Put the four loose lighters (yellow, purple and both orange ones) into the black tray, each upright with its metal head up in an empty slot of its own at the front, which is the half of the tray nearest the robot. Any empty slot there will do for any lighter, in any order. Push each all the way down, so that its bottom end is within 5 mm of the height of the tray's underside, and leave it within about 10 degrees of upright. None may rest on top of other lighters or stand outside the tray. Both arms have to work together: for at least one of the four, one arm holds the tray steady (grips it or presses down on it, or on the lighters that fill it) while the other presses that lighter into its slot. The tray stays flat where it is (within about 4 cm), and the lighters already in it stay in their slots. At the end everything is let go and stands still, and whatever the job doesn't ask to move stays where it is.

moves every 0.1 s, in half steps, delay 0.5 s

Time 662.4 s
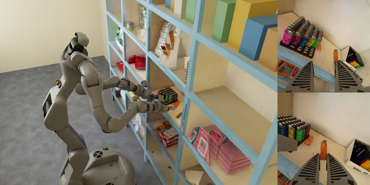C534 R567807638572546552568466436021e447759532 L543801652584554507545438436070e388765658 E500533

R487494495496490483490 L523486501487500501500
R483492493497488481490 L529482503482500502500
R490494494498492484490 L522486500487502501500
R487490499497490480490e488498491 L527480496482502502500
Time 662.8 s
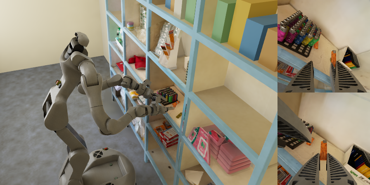C534 R565805637573538557568456441021e445757527 L547799650583555501545432442070e392765659 E500533

R486478503497486471490 L536476497475502503500
R483484504498488473490 L531476497485502500500e536494527
R486490507498492482490 L519484497e519496533
R488492508499494487490 L508498507
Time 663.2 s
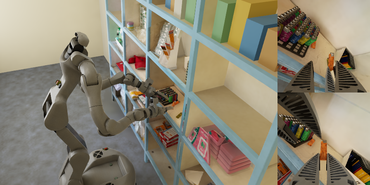C534 R563803637573532561567449446021e444755523 L550797649583556496546428449070e397765661 E500533

R490490509498496488490 L506500507
R492490510500496489490 L506498502
R494490510500496489490 L506496502
R496492509499496491490 L504496501e506498517
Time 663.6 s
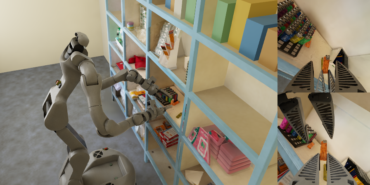C534 R560800637573520566560436452021e442755521 L556792648582556487546422457070e404764663 E500533

R497492507499496491490 L504498501e503498520
R495492507500496489490 L502502505
R494492509500496489490 L501502503
R494492509501496492490
